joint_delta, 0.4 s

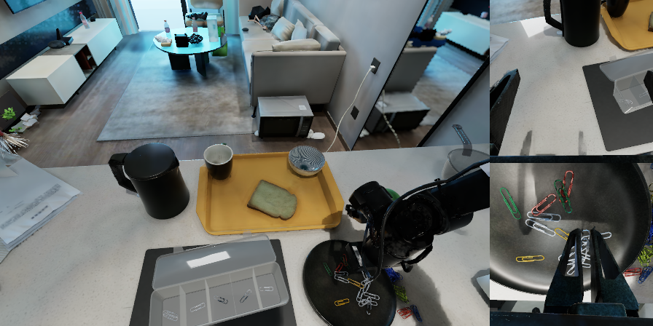R joints 18 120 -63 15 -7 12, 331 -235 54, 2 -3 -100, 8 -100 3, 7. L joints 0 1 0 -4 -4 7, 148 322 285, 96 -8 -26, -10 -99 -8, 101. Camera 170 37 573, 68 -1 -74, 0 -100 0

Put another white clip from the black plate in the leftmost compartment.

R541485501506493491493 L499498500506500500500
